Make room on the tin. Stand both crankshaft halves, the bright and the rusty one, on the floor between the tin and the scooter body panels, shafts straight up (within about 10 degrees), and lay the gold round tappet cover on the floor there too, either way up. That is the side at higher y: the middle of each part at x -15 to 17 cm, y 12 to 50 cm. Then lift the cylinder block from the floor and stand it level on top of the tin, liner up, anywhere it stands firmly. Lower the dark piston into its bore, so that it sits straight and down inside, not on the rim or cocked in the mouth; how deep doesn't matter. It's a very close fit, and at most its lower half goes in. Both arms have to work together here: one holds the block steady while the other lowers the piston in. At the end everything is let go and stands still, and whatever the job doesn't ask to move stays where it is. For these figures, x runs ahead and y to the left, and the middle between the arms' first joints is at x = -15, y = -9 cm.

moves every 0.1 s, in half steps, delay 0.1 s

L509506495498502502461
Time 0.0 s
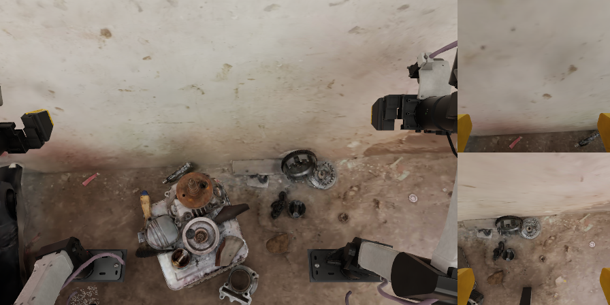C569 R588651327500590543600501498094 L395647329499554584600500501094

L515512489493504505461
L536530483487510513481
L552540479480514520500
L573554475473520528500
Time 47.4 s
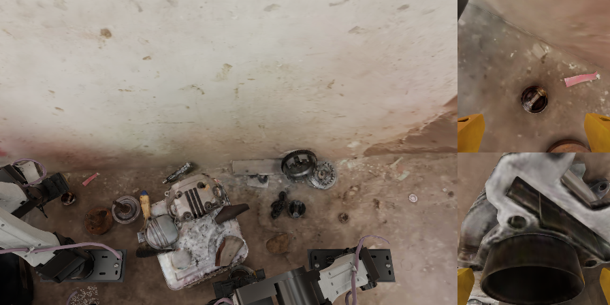C569 R505766250493595531403501475094 L359749316476589540586501550074

R506502501 L504488496
R508502501 L504490496
R508502501 L504490496
R508502501 L502492496
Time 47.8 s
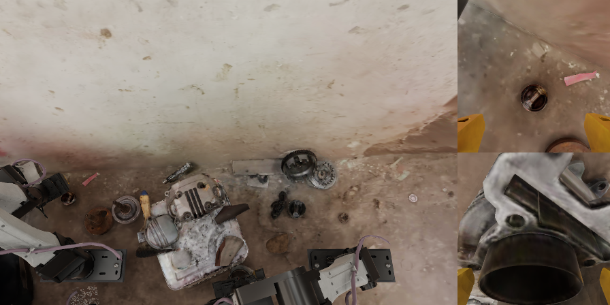C569 R505766250493595531403501475094 L359748316476588540586501550074

R508502501 L502496496
R506502501
R506502501
R506502503
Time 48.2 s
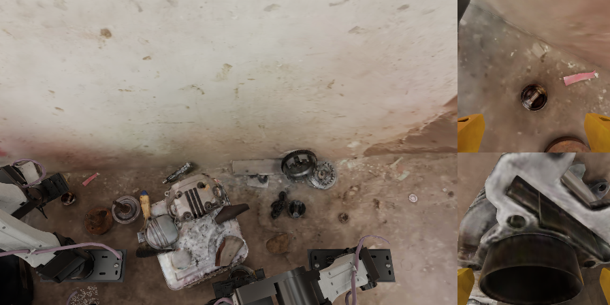C569 R505767250493595531404502474094 L359748316476588540586501551074

R506500503
R506500503
R506500503
R506500503
R504500502
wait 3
R500500500500500500460
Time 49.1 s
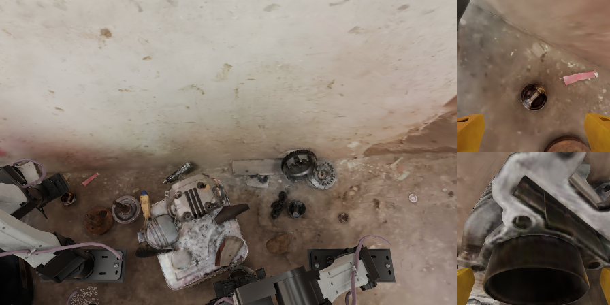C569 R506767250494595531403502474094 L359748316476588540586501551074

R500500500500500500460
R500500500500500500460
R500500500500500500460
R500500500500500500460
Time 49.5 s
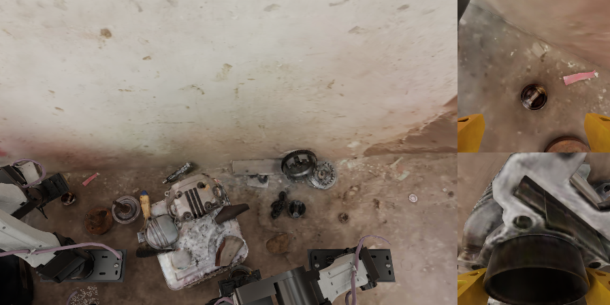C569 R506767250493595531403502474066 L360748316476588540586501551074

R500500500500500500460
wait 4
R488490501504500504490
R476482502505500511490
R480478496505500511490
R489474491503500508490
R508462477503500508490
R524448464503500508490
R528412457501500514490
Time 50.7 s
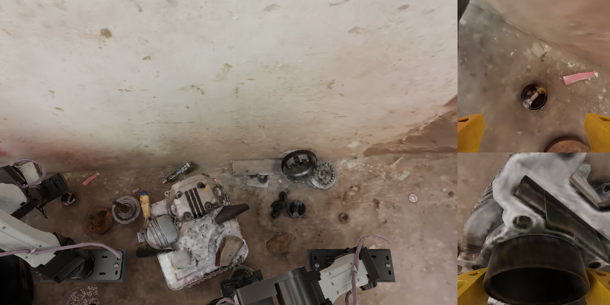C569 R511766249496594533404505473066 L360748316476588540586501551074

R512378457498500524490
R485344464495504536490
R473330471492504539490
R474322479492502539490
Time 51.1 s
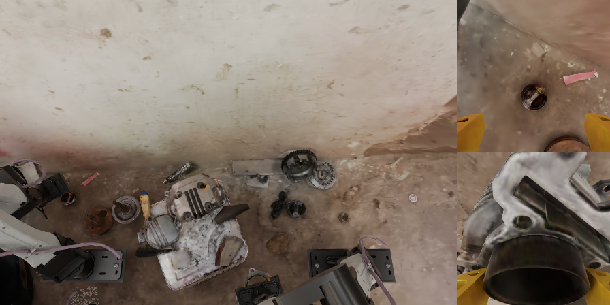C569 R518747245493595531404502472066 L360748316476588540586501551074

R481322486494500538490
R485320492496500538490
R480316494496500540490
R468308495494500544490
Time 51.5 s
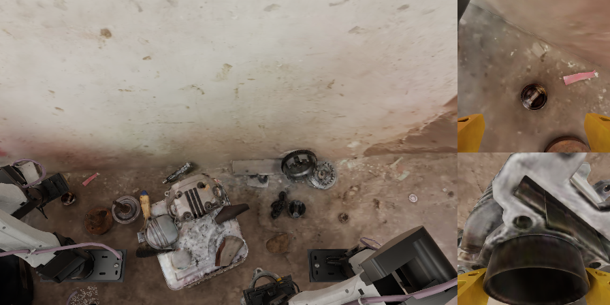C569 R525723247489595530404497471066 L360748316476588540586501551074

R453296489491498549490
R446288493491498551490
R452286499495498550490
R453288510498498546490
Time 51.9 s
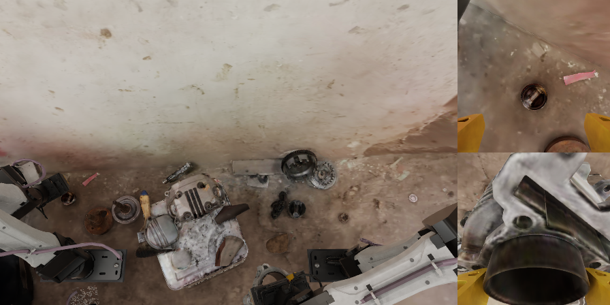C569 R524697247479594527405487471066 L360748316476588540586501551074

R454288520500498542490
R441292532502500540490
R427296547506500539490
R395346564511500531490
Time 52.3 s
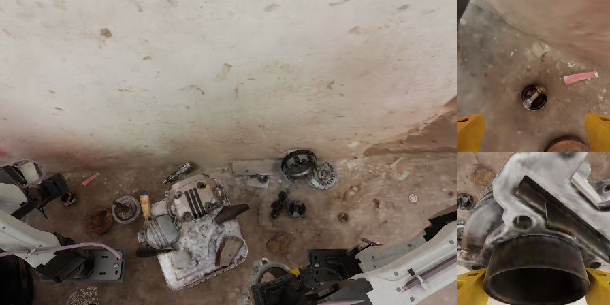C569 R519670251472592526407480470066 L360748316476588540586501551074

R372390578516500526490
R366454582517498514490
R366490574515494509490
R377522563512492503490
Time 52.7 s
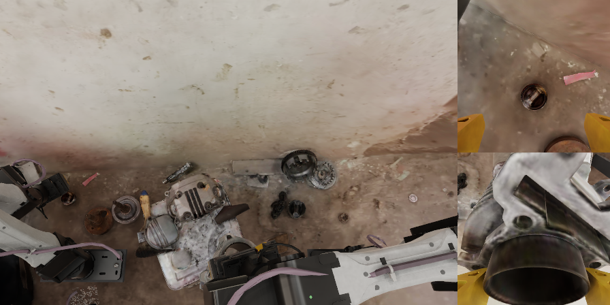C569 R499667263473591532406481472066 L360748316476588540586501551074

R384534553508492499490
R397542542504494496490
R404544537502496498490
R423542527502498500490
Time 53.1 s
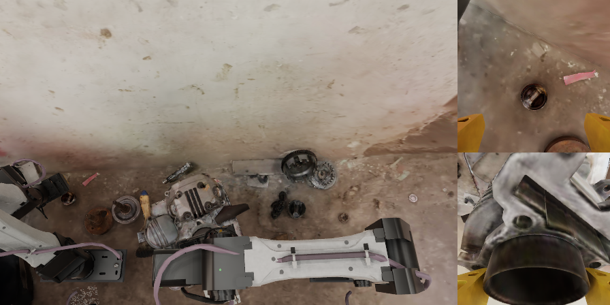C569 R484687271487594532405497470066 L360748316476588540586501551074

R436538522502498500490
R450526513503498506490
R457518508503500514490
R465506507504500518490
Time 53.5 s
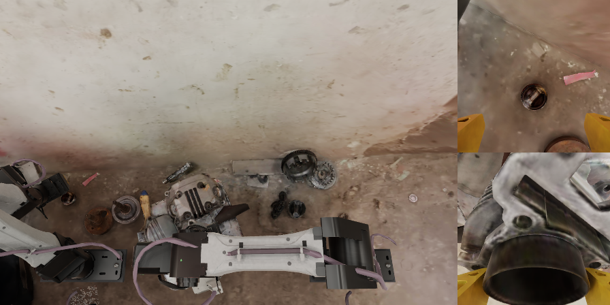C569 R478701273492595531405502469066 L360748316476588540586501551074

R483508506505500513490
R495510506503500506490
R496506504504500504490
R496496502502500504490
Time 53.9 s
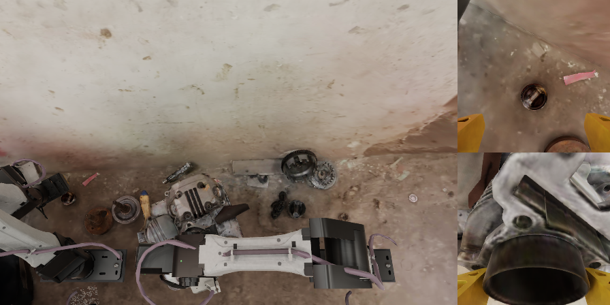C569 R478707272492595530405502469066 L360748316476588540586501551074

R502504500500500500490
R502504500
hold
hold
hold
R502504502
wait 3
R496494502502500500529 L502494504500504502461
R490486503502500500529 L505490507500508504461
R486462503502500500524 L519474512499522512480
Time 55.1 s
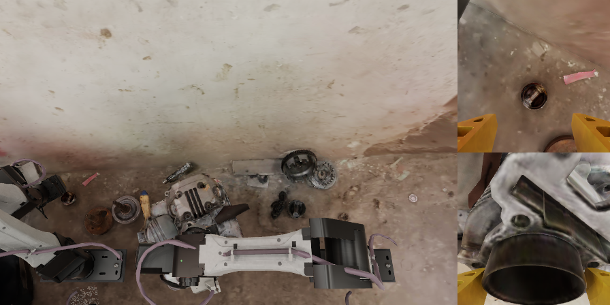C569 R478707272493595530405502469092 L359747316475588540587502550037

R480436504 L535464515498534516500
R475410506501510510500 L555448515496548522500
R479400506499520514500 L565438512495558528500
R501402512496542520500 L575430511497564534500
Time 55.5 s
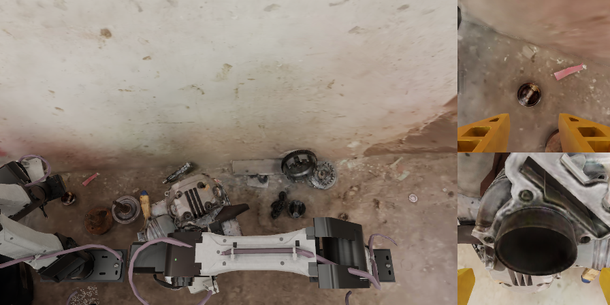C569 R478697273496595530404505471093 L367739317477587544595510531036

R516406518494560524500 L577426509497568536500
R542414524491572527500 L580428504497568536500
R554408527493578535500 L578428501498568538500
R574420529493580535500 L578428500500568538500
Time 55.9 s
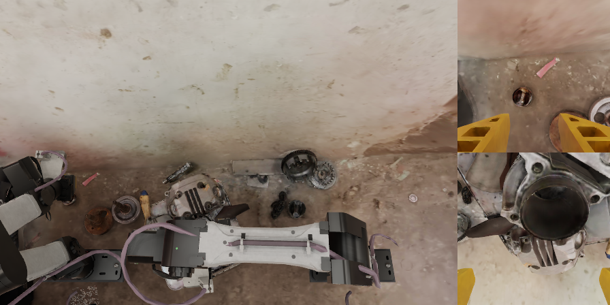C569 R484687277499596528400498501093 L382726317480584551596527495036

R594448529491582529500 L579430496500568538500
R604482526492582523500 L579430492500568538500
R606500524492582523500 L579428494502568538500
R596512523492580523500 L579420498506566539500
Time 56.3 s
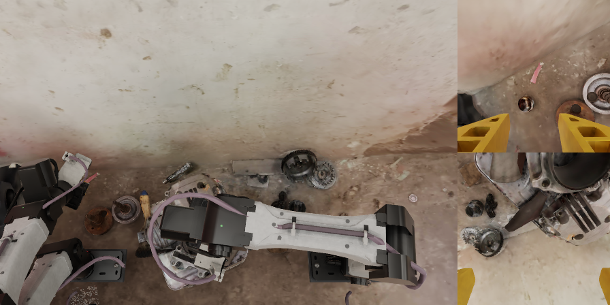C569 R502684282501597526409490540093 L396717312487582555581541458036

R586518524492580525500 L578406503510566537500
R576530523492580523500 L579404498511564535500
R572538521492580523500 L581406492511562535500
R566544520492580523500 L582408484513562533500
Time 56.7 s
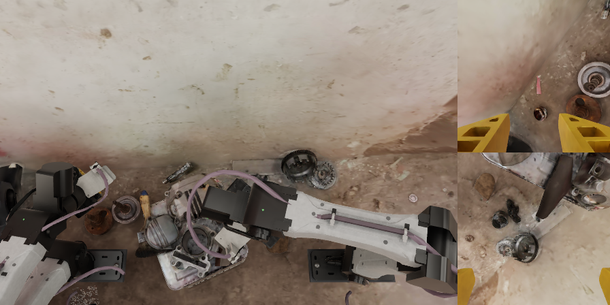C569 R516691287501597522433484573093 L411705308496580560549554432036

R565548518494580522500 L580410480513560531500
R561552518494580522500 L581412476513558531500
R557556516494580520500 L583414472513556529500
R555556517494580520500 L582420466513554529500
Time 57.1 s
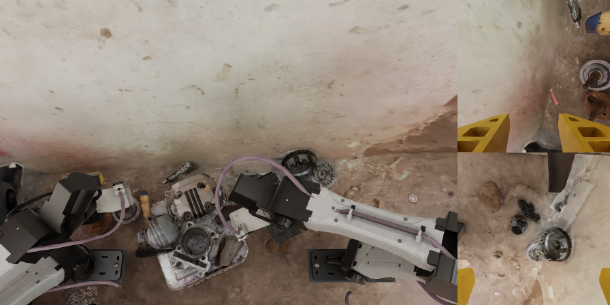C569 R528701291501598519469482594093 L425694301508578562507561421036

R551560515494580520500 L582424460511552527500
R549562515494580520500 L583428456512550525500
R547564515494578520500 L585430450512550523500
R545564514494578518500 L586436444510550523500
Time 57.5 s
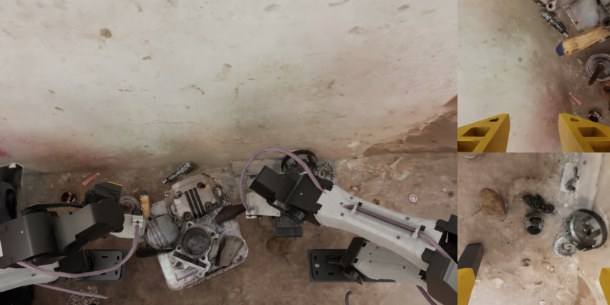C569 R537714294501599516510484598093 L438684291515579559466560428036

R543566514494578518500 L588440438510550521500
R539568514496578518500 L585448430510552523500
R541574510494580516500 L584454424508552525500
R541578508493580513500 L580462419509552527500
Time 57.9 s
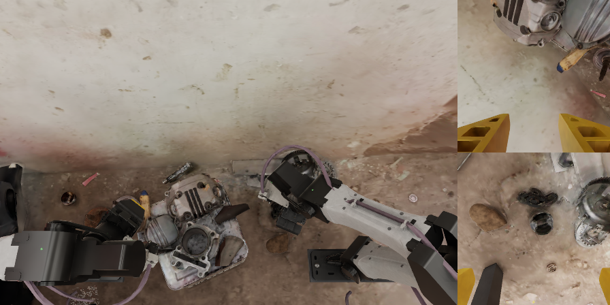C569 R544727297498599515549488586093 L450677279519581556433552447036

R541578508491580511500 L578466415509554527500
R539578508491578511500 L573476411511558531500
R539580508493578513500 L567482408511558533500
R535576507493576511500 L561492405513560535500
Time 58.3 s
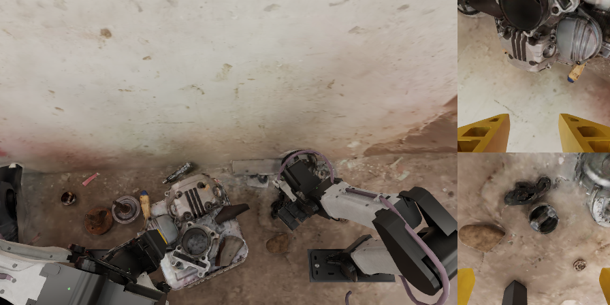C569 R551741300498599514580494560093 L461673265522582553412540473035

R534570503491572509500 L558500403514560538500
R524558506493560509500 L552512402514560540500
R519546508495552508500 L549522404514560540500
R509530511497538506500 L544540418514558540500
